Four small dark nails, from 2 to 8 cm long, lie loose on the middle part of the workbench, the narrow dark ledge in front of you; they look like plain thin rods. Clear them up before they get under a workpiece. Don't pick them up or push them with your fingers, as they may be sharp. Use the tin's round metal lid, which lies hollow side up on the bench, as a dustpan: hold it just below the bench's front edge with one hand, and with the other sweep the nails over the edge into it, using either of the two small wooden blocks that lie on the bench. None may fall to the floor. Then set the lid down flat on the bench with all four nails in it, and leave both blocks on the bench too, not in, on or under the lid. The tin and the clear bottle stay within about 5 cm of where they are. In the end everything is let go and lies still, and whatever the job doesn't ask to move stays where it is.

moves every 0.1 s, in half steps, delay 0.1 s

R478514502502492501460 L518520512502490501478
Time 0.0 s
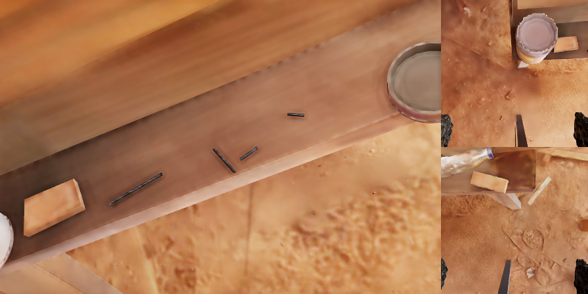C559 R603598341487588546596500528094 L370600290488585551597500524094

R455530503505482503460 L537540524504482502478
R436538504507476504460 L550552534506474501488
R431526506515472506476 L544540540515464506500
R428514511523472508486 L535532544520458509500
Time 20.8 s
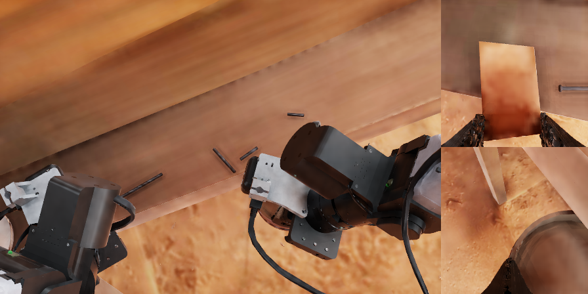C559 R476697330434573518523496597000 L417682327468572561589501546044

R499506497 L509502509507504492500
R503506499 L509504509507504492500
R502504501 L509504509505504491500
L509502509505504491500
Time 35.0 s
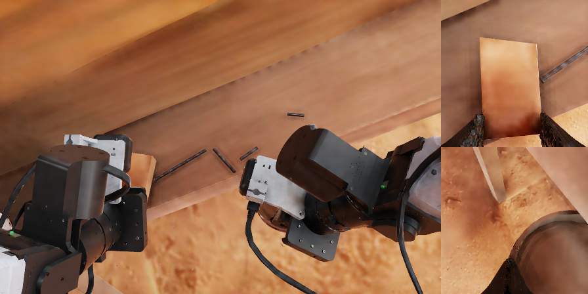C559 R476698329436574519524496597000 L432683335505575566599505487044

L498424538529548505500
R481502494 L496422537529552505500
R464506487500496500500 L498424538529556505500
R446510482 L498424538531558505500
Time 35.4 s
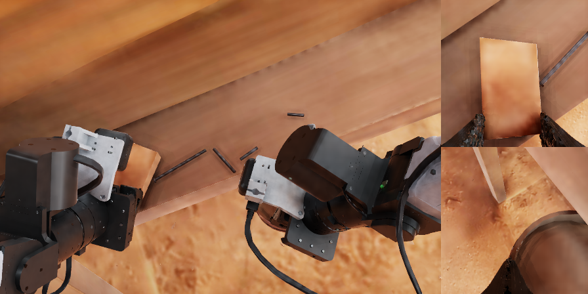C559 R475698329435574518523496597000 L430683337517574565594508466044

R445514475499494497500 L501422539531558505500
R451516473497494496500 L505424541531556505500
R453516477498494495500 L507426545532552504500
R454514480498496495500 L506438540529548505500
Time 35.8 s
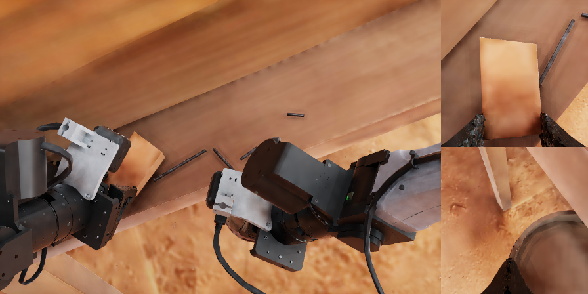C559 R464698327433572516519496598000 L429680338532572562582511444044

R451514481498496495500 L503454529522544505500
R452512479497496494500 L503470524518540505500
R455512478498496492500 L500482521515536506500
R475514484498498492500 L499484515513526505500
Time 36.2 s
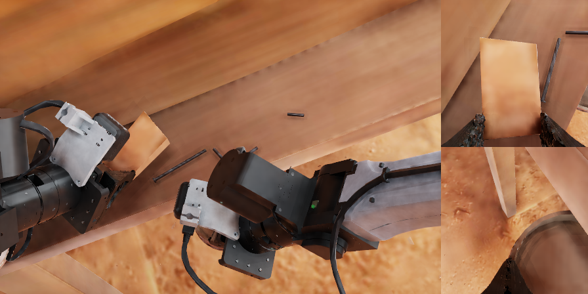C559 R454698325432572514516496599000 L430677342543568559569517430044

R483516486498498492500 L498486512512522502500
R486518488498500492500 L500484516512520502500
R481516490498500492500 L498482521513518500500
R484514487499498493500 L496482520513514500500
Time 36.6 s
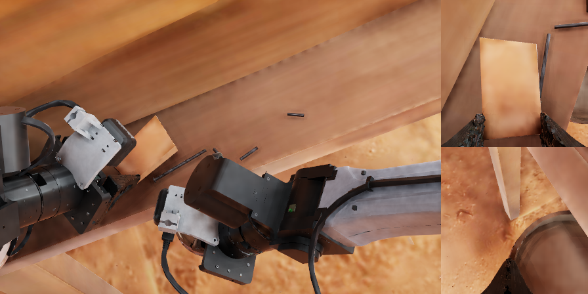C559 R449699323432572513514496599000 L431679342548568555561519423044

R493512487499500493500 L494484519513516500500
R503512490498500495500 L496486520513516500500
R506514494498502495500 L497486523513518500500
R505512498 L497488523513518500500
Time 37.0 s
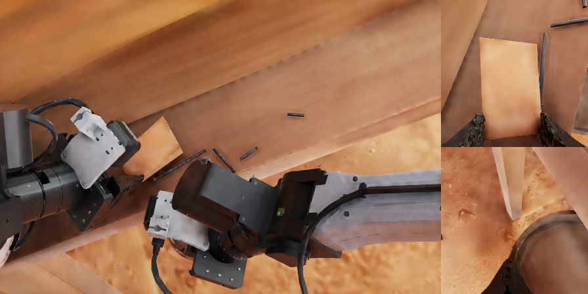C559 R447699322433573512513496599000 L432681343551568553556520420044

R505510498 L498486521513518500500
R504510497 L495484518512514499500
R503510499 L492480514512510499500
R503510499 L491476513510506499500
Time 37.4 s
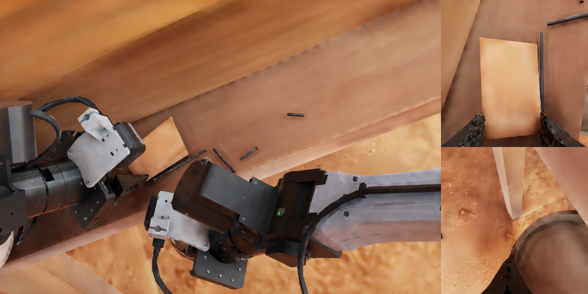C559 R447699322433573511513497599000 L433683344554568550550522416044

R503510499 L491474513510504499500
R503508499 L490474515510504499500
R501506498 L490474515510502499500
R501506498 L490474515511502497500
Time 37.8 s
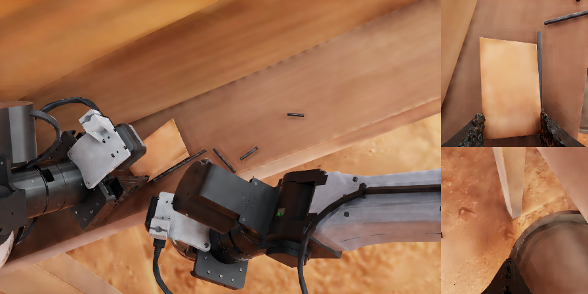C559 R448699322433574511513497599000 L433683343554568550549522416044

R501506498 L490474515511502497500
R501506498 L490474515511502497500
R501506498 L490474515511502497500
R501506498 L490474515511502497500
R501504498 L490474515511502497500
L490476515510502499500
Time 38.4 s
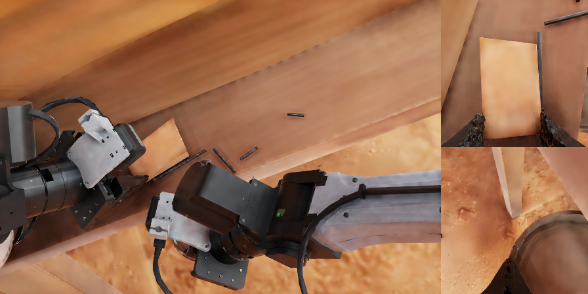C559 R448700322434574512514497599000 L432683344555568549549522416044

L495476513510502499500
L501478512508502498500
L503478511507502499500
L503478511507500499500
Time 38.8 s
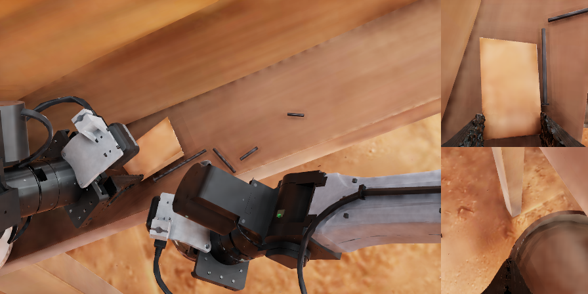C559 R448700322434574512514497599000 L431682344555567550549522416044

L502478513507500499500
L501480512507500499500
L501480512507500499500
L503480511507500499500
L502480513507500499500
L501480512507500499500
L502478513507500499500
L502480513507500499500
R502502496 L498480520510500503500
R503504490 L497480526512498507500
R503504490 L498492524511498508500
R504504493 L497506519509496509500
R505504496 L499520515507496508500
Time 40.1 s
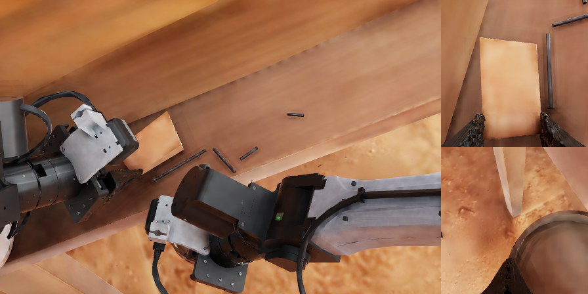C559 R448700321434574512514497599000 L431681345555566551548524416044

R504504500 L500528513505496507500
L504522497503508506500
R495488504 L509508484503518504500
R494486503 L514504469501528503500
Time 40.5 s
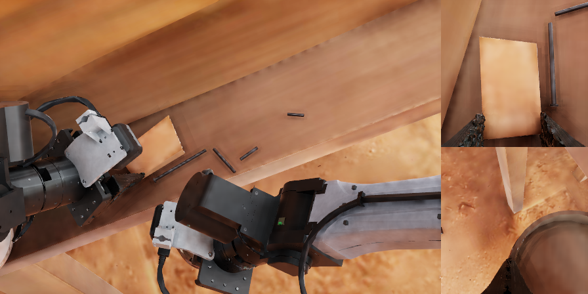C559 R449702320436576511514497599000 L431684346554567551547526416044

R494486503 L522504455496534500500
R494486503 L521506445491538500500
R494486503 L521504441489538499500
R494486503 L519504435485530499500
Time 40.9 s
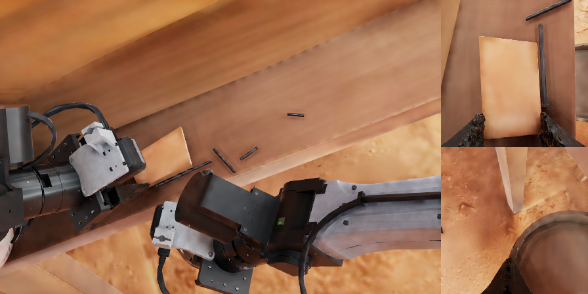C559 R449702320436576511514497599000 L433685342561567543534527410044

R494486503 L520502429479522498500
R494484503 L520502429474516497500
R494484503 L519502424468512496500
R493482505 L513500434471508498500
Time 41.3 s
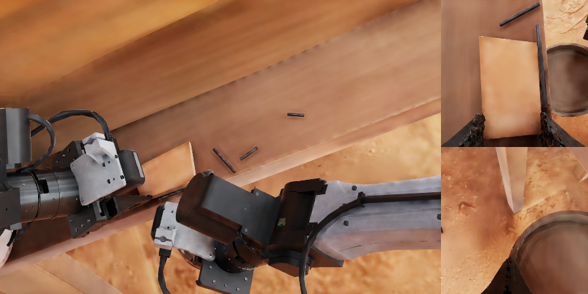C559 R449703320436576511514497599000 L434685338566567535526524406044

R491482504 L512496445476508498500
R491482504 L512486457481506501500
R491482504 L512476461481504501500
R491480504 L507454483486492501500
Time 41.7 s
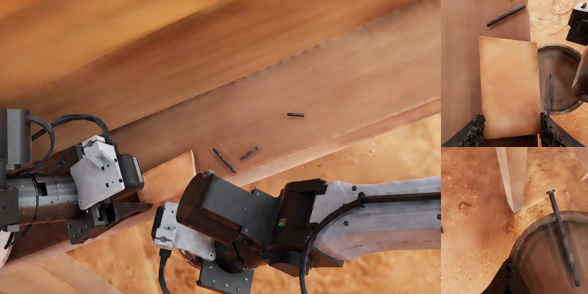C559 R449703320436576511514497599000 L434685335567568531525519405044

R491482504 L503428506493480501500
R491482504 L502422517497478501500
R516480513 L512414545507470504500
R540478519502504505500 L519420562511462508500
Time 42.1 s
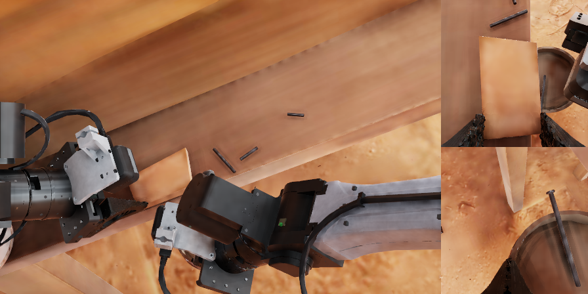C559 R450703320436576511514497599000 L434680335565569532531514406044

R556470526502506505500 L534438575515460510500
R536426535506508515500 L541448584521460511500
R495390547511508526500 L532454574522466510500
R488382552511508531500 L530478566519472508500
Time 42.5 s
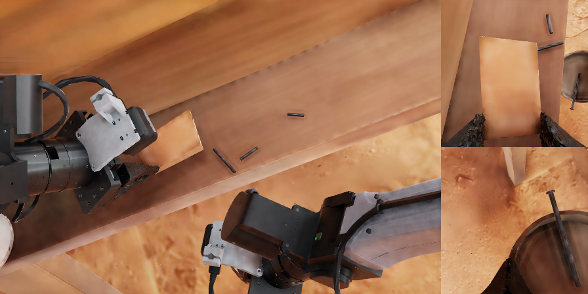C559 R465713318445583510515499599000 L440674344557570543542520412044

R493394546510506528500 L526504553512476507500
R509416539507506520500 L527518547511482506500
R500430534507506517500 L523514533507486504500
R485432528507504517500 L521508528507490504500
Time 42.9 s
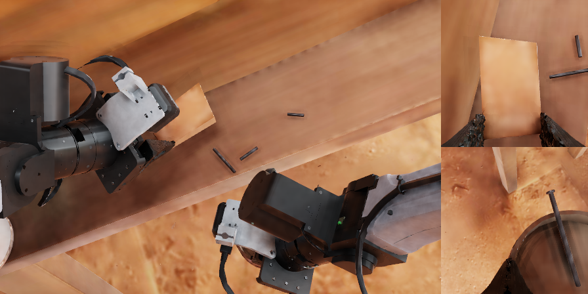C559 R468708321441580513519497598000 L444675350551570550548525416044

R476430523507502517500 L521500528508492502500
R474428522507502517500 L522500526509494500500
R475428521505502516500 L523506521508494502500
R477430522506502515500 L522508519506496501500
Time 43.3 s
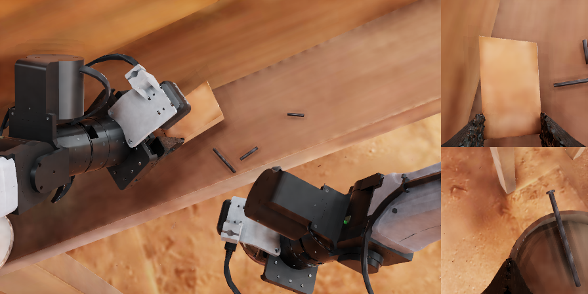C559 R469708322440579514519497598000 L446677352550570551549526417044

R477430522506502515500 L524506520508496502500
R477430522506502515500 L524502520509496500500
R477430522506502515500 L522500519509496500500
R477430522506502515500 L517496518507496499500
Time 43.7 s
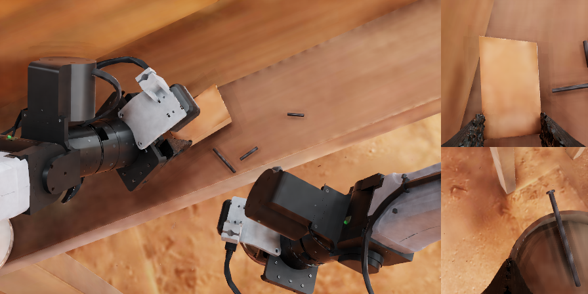C559 R469708322440579514519497598000 L447680352550570551548526416044

R477430522506502515500 L514492517507494499500
R478434520506502515500 L512490516507494499500
R484452516503500511500 L511492513506494501500
R493482508 L511492513506494501500
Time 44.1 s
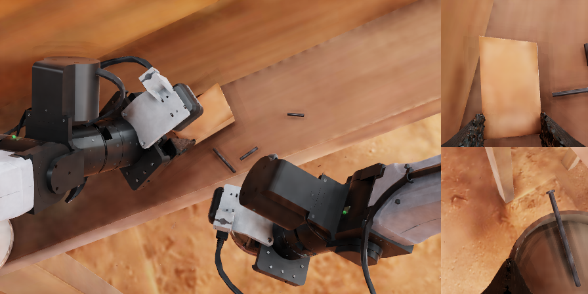C559 R466700324436575516520496598000 L448680353550570551548526416044

R502506501 L511492513506494501500
R504512497 L511492513506494501500
R505514496 L511492513506496501500
R505514496 L511492513506496501500
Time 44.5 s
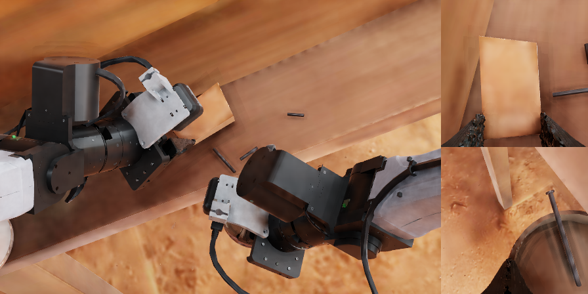C559 R465698325434573517520496598000 L448680353550570551549526417044

R505514496 L509492512506496501500
R505514496 L506496510506496501500
R505514496 L504496509504496500500
R505512496 L505496507504496500500
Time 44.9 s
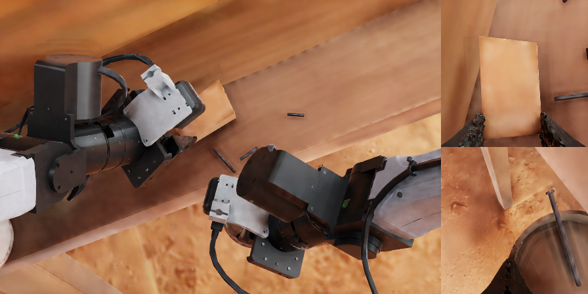C559 R465698325434573517520496598000 L449679354550570552549527417044

R504512497 L505498507
R504512497 L505498507
R505512498 L505498507
R505512498 L505498507
R505512498 L505498507
R505512498 L506498506
R504512497 L504500505
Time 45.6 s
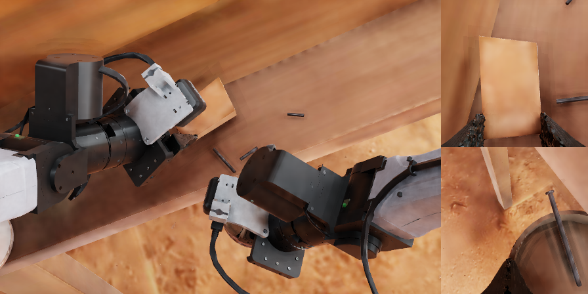C559 R465698325434573517521496598000 L449679354549569553549528418044

R504512497
R504512497
R504512497
R504512497
R504512497
R505514491 L502510501
R505516487 L504522500499500502500
